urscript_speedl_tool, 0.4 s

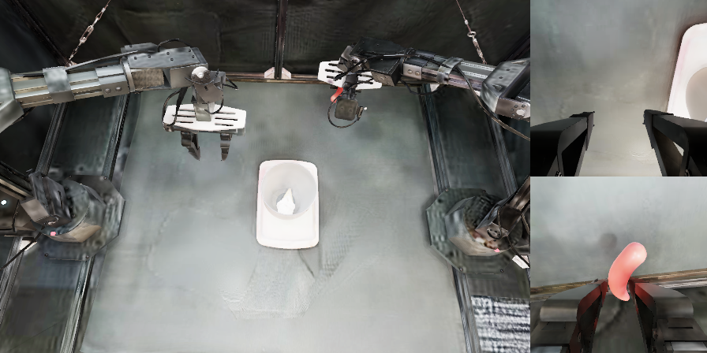R 216 707 532, 7 95 31, -98 1 20, 21. L -109 614 285, -1 98 -21, 100 0 -5, 45. Camera 769, 1 93 36, 100 -1 0

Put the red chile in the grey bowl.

speedl(in_tool([-0.019, 0.000, -0.057, 0.00, 0.00, 0.00]), a=5) # right
rq_move(255) # right
speedl(in_tool([0.000, 0.000, 0.000, 0.00, 0.00, 0.00]), a=5) # left
rq_move(61) # left
